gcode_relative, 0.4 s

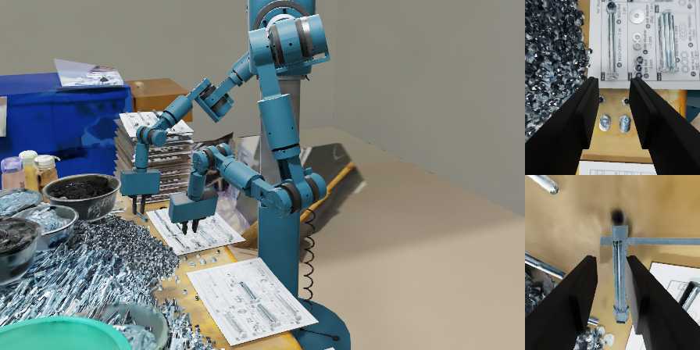R 518 -152 28, 13 7 -99, -86 -49 -14, 22. L 292 166 101, 18 -40 -90, -90 -43 1, 25. Base. Camera 100 1785 873, -2 -94 -34, -100 2 0

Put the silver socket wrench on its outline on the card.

T1 G91 G1 X0.0 Y-1.2 Z-1.4 A-0.2 B0.1 C-0.3 S21.7
T2 G91 G1 X0.0 Y0.0 Z0.0 A0.0 B0.0 C0.0 S24.0
